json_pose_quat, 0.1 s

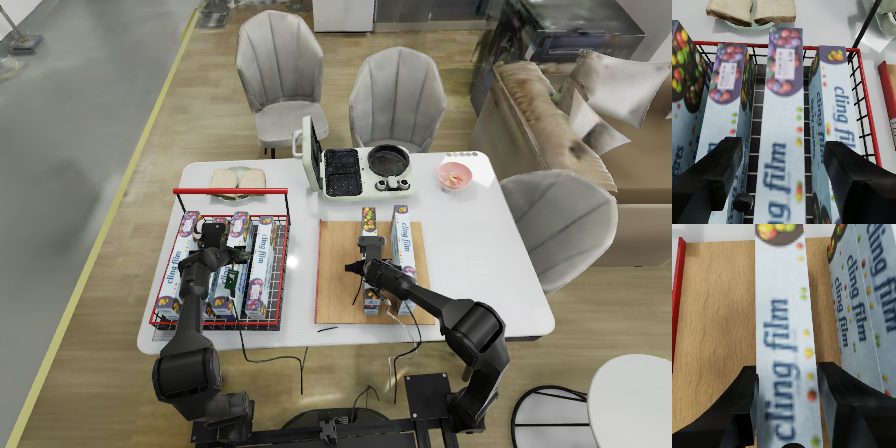R 374 -83 118, 55 -3 -84, -5 -100 0, 41. L 398 328 191, 63 -3 -77, -6 -100 0, 62. Camera -118 30 1055, 57 -1 -82, -4 -100 -1
{"right": {"position": [0.374, -0.083, 0.118], "rotation": [0.009, 0.958, -0.023, 0.286], "gripper": 0.041}, "left": {"position": [0.398, 0.328, 0.191], "rotation": [0.008, 0.941, -0.028, 0.336], "gripper": 0.062}}

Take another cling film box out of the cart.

{"right": {"gripper": 0.022}, "left": {"position": [0.399, 0.327, 0.160], "rotation": [0.009, 0.939, -0.032, 0.343]}}
